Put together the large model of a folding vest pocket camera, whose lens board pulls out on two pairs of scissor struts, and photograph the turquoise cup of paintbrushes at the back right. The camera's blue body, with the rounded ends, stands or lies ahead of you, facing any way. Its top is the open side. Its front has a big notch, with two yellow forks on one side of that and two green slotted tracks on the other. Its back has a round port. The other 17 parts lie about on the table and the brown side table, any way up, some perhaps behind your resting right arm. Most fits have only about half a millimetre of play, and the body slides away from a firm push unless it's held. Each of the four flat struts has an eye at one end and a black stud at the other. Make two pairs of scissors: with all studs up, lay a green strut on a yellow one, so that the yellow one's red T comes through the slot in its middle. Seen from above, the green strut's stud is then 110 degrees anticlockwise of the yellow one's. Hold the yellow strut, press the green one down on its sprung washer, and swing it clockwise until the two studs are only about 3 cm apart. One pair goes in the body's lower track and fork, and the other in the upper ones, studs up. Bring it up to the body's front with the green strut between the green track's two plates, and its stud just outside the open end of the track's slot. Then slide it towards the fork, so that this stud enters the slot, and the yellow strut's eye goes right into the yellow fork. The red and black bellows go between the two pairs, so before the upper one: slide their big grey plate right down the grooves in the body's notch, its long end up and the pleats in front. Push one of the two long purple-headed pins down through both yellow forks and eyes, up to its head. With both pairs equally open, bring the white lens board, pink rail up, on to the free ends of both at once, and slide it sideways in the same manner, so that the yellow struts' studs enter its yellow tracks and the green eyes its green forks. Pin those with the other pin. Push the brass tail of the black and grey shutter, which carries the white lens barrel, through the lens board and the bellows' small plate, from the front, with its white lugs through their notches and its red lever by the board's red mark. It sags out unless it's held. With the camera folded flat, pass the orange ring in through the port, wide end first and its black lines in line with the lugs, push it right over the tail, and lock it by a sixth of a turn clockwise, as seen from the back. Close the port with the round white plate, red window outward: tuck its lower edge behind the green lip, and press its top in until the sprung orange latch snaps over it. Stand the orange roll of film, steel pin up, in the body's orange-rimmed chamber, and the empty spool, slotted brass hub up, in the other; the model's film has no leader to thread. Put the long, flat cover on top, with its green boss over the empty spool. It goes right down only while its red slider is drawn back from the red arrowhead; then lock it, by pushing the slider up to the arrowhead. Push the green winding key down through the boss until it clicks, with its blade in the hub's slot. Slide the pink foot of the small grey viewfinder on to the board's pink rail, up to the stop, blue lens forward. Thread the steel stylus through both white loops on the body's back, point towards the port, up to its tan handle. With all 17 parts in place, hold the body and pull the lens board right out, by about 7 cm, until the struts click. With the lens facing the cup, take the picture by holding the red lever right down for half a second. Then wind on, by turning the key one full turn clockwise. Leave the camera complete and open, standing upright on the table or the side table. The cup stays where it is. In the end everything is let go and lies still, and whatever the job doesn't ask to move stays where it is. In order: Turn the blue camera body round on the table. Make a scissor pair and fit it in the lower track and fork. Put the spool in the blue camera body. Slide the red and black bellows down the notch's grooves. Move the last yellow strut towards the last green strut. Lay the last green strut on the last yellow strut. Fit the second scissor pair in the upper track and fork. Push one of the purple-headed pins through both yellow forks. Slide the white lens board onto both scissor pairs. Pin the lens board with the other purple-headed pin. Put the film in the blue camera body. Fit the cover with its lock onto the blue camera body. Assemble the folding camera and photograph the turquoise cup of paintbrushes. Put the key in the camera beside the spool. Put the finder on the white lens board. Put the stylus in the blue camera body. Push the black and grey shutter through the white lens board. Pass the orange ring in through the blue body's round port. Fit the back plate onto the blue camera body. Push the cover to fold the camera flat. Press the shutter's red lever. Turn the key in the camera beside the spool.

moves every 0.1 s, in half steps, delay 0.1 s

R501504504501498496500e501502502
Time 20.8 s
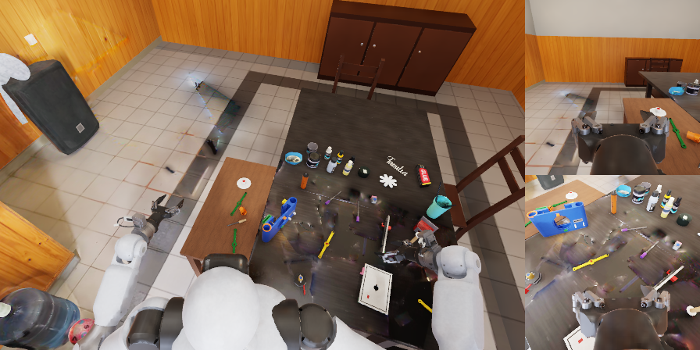C551 R630748360472581552586498550090e618697240 L410747419529525592596496472090e376757264

R500518516503494487500e504506507
R497534534504486474500e508510514
R489542553506476461500e512514524
R478536574514468451500e514518529
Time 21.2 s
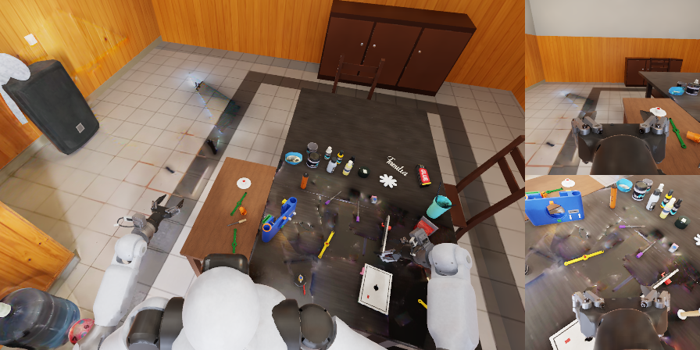C551 R632753365481583552582484555090e619698241 L410747419529525592596496472090e376757264

R459524594521460445500e515520533
R433504613528452443500e517518539
R398480624536444441500e518516543
R361456624545438443500e516516543
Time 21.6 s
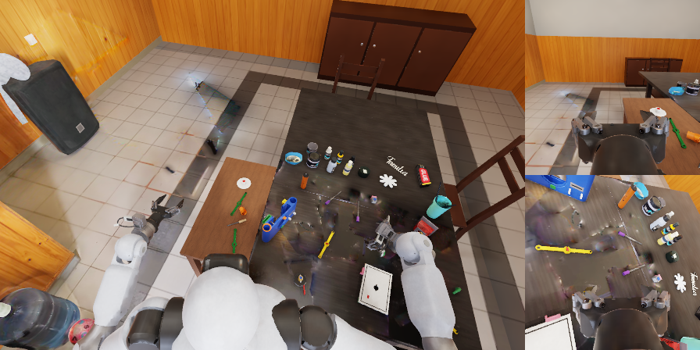C551 R624755386499577564548445568090e622702249 L410747419529525592596496472090e376757264

R317434613550432447500e514512544
R281418589552428455500e514508546
R254410557552426461500e512506546
R248412519550428468500e511502543
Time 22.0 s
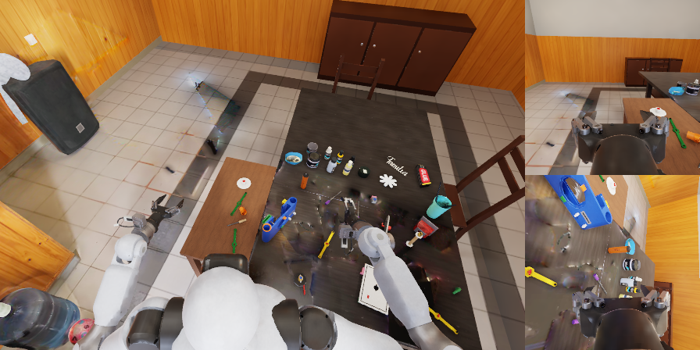C551 R588740407487550585491414549090e625704257 L410747419529525592596496472090e376757264

R253420480545432476500e508498539
R281432454539438482500e506498531
R317448441532446487500e505498526
R365464445523460492500e503496520
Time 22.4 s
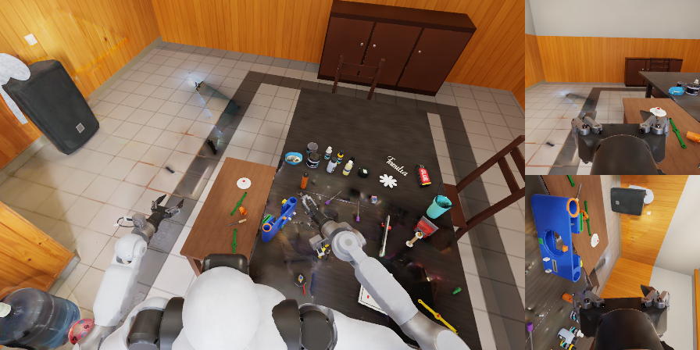C551 R542724404454528584461408508090e627704265 L410747419529525592596496472090e376757264

R419482461511476495500e503496512
R466492482506490498500e502498506
R491498496
hold
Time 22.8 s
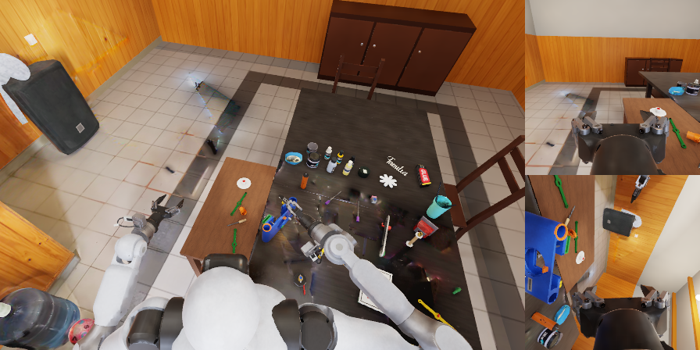C551 R528721397442522579458409495090e627703267 L410747419529525592596496472090e376757264

hold
hold
R499498502e501498504
R499494513505500497500e502494514
R501486529514498492500e505488528
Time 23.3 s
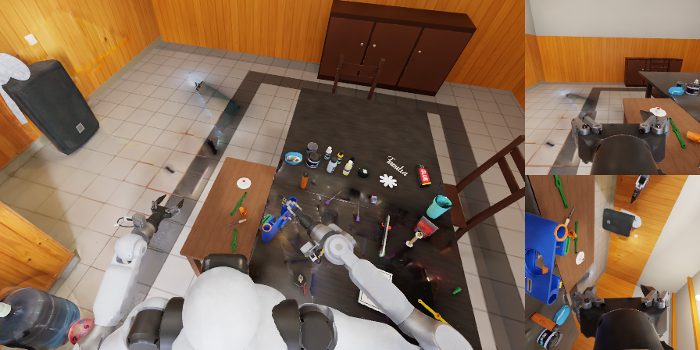C551 R527721398442522579458410494090e627703268 L410747419529525592596496472090e376757264

R502478545522496488500e505480542
R498474554525496485500e506474554
R491470558530492482500e503468565
R478464559537488476500e501462574
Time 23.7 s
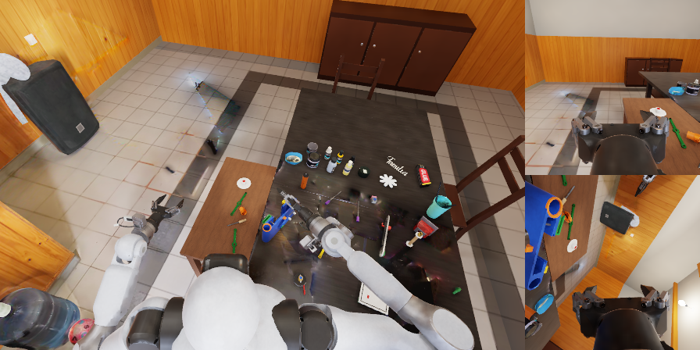C551 R526716406441514579450416477090e628698277 L410747419529525592596496472090e376757264

R468464560542484472500e495456584
R449466551548478469500e489446590
R436478540549472464500e481442594
R423492522549464460500e474438596
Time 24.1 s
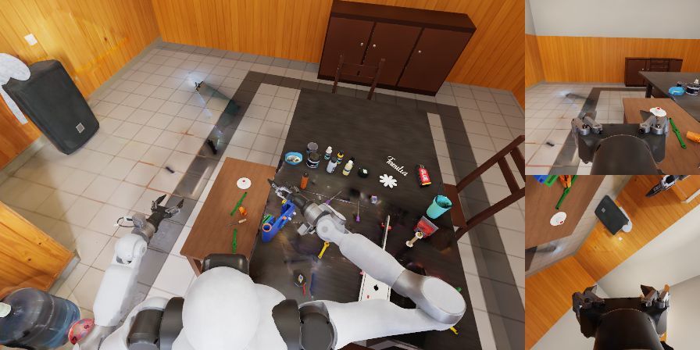C551 R516708416431502572441441445090e626689294 L410747419529525592596496472090e376757264

R415508506550456456500e463434595
R413530490551452449500e454432593
R419556474548446446500e445430589
R433582460542440441500e437430583
